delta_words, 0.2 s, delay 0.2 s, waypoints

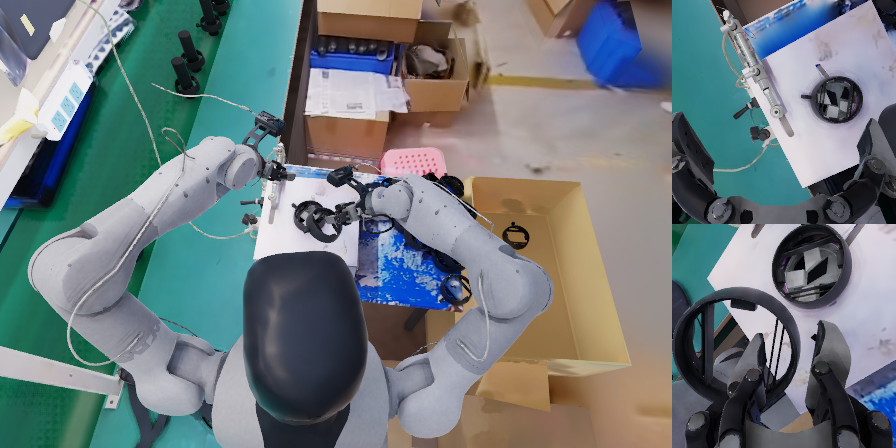R 14 904 523, -68 71 19, 62 43 65, 25. L -142 793 612, 27 77 58, 87 7 -49, 126. Camera 1163, 2 87 49, 100 -3 0

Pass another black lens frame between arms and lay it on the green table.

R right 0 tipaway 0 close 25 L right 108 down 23 near 135 tipaway 4 cw 21 tipleft 6
